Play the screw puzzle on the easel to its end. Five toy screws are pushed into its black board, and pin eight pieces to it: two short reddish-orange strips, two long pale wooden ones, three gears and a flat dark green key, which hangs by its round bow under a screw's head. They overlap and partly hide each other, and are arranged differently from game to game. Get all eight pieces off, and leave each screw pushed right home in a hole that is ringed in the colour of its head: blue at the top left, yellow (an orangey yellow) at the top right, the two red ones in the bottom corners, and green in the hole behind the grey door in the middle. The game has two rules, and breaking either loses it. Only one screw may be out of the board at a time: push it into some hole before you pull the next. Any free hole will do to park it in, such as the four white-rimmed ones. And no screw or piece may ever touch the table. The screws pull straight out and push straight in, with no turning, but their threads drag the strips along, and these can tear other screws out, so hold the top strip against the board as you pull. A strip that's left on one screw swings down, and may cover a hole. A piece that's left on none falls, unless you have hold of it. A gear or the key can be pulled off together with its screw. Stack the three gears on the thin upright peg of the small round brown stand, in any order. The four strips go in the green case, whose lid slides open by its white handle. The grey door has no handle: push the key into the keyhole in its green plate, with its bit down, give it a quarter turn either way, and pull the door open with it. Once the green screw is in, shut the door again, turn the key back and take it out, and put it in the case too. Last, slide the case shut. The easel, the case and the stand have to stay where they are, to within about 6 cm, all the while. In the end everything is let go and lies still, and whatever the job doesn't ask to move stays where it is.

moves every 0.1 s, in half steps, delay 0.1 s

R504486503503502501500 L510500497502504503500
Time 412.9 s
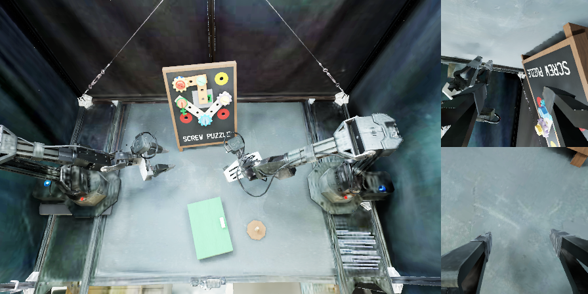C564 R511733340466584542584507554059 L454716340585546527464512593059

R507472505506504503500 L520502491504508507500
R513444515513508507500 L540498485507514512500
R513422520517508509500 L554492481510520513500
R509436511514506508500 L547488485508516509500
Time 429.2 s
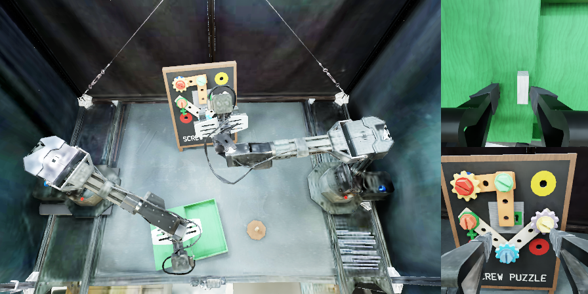C564 R495663363480532593598502520059 L464729275495600502597504524031

R497510499 L525448525507500496500
R496514500 L529444539513500499500
R496510500 L533452564523500501494
R496512500 L538460584531500503494
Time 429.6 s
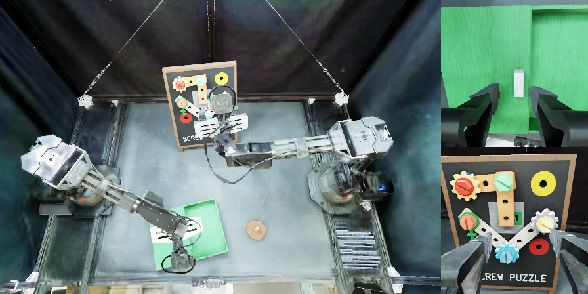C564 R495663363480532593598502520059 L465721278494600507597504523030

R496512500 L535478570524498502500
R496512500 L532482574525498504500
R496512500 L534482582530500504500
R496512500 L533482583530500504500
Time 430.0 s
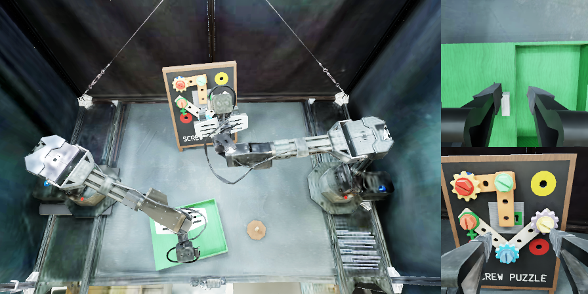C564 R495663363480532593598502520059 L468716288492597523597503522025

R496508500 L533478587531500503493
R497508499 L535478591534502504493
R497508499 L532480585530500504500
R498508501 L531478588531500506500
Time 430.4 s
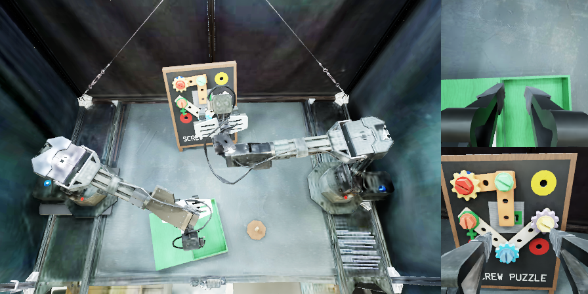C564 R495663363481532593598502520059 L472713300490591540598502520019

R497508499 L532476594535500506500
R498508501 L530478586532500505500
R497508499 L531476588531500503493
R497508502 L531476593534500504493
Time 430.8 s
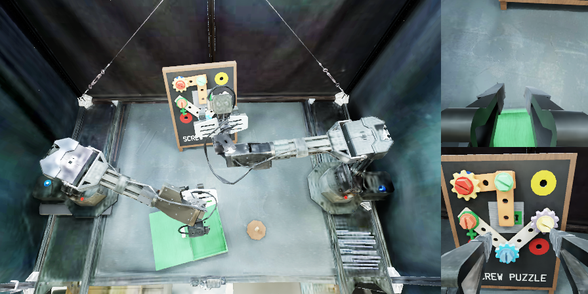C564 R495663363481532593598502520059 L475709311488582556598502519018

R497508499 L530478586531500503500
R497508499 L529474589532500505500
R497506499 L531472593535500506500
R498510501 L527474588532500505500
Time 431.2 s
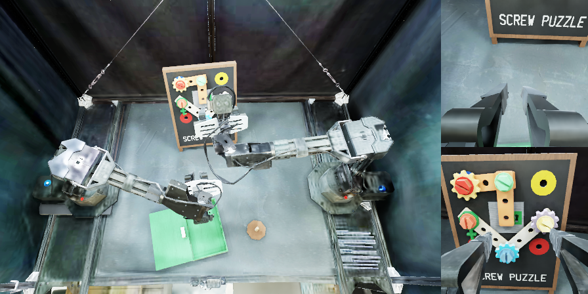C564 R495663363481532593598502520059 L478706323487570570599501517013

R497508499 L526474591532500505495
R497508499 L527470593535500506495
R497508502 L526474587532498505500
R504514507498504501500 L525472589532498505500
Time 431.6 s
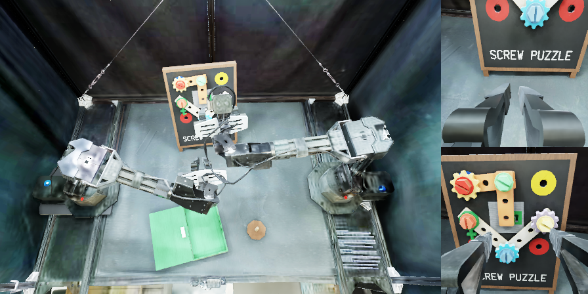C564 R495663363481532593598502520059 L482702336486556582599502516006

R512518516496506505500 L527468593535500506500
R515520519496508505500 L523472586532500505500
R523536528492510507500 L521470591532500505500
R529546539491514512500 L523470595535500506500
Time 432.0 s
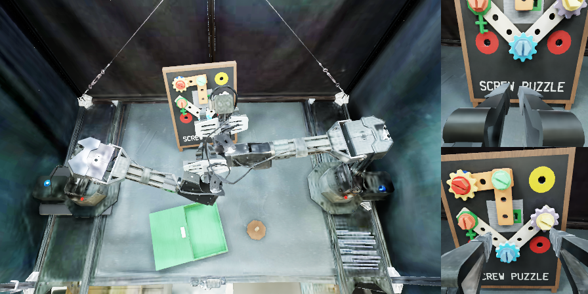C564 R496665363482533592598506517059 L485698347486540591599502515006

R531546540491514512500 L521474587533500506500
R533552546489514513500 L517480587531500506493
R533556550488514516500 L514486586529500507493
R532560553487516514500 L511488581528500505500
